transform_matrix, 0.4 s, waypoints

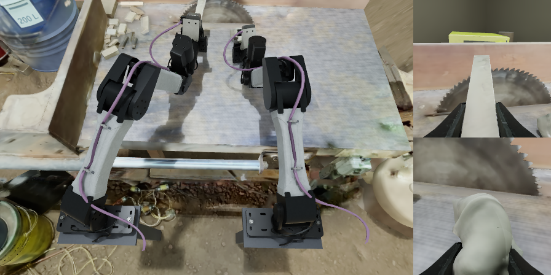R 674 -164 19, 95 20 -25, 21 -98 1, 33. L 631 2 138, 98 -16 9, -17 -99 2, 23. Camera -63 -41 726, 41 0 -91, 2 -100 0
right matrix: 0.247 0.212 0.945 0.674 0.062 -0.977 0.203 -0.164 0.967 0.009 -0.255 0.019; gripper: 0.033
left matrix: -0.089 -0.166 0.982 0.631 0.034 -0.986 -0.163 0.002 0.995 0.019 0.093 0.138; gripper: 0.023

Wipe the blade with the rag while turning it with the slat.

right matrix: 0.255 0.245 0.935 0.673 0.066 -0.969 0.236 -0.163 0.965 0.002 -0.263 0.049; gripper: 0.000
left matrix: -0.033 -0.153 0.988 0.633 0.006 -0.988 -0.153 -0.004 0.999 0.001 0.034 0.095; gripper: 0.000
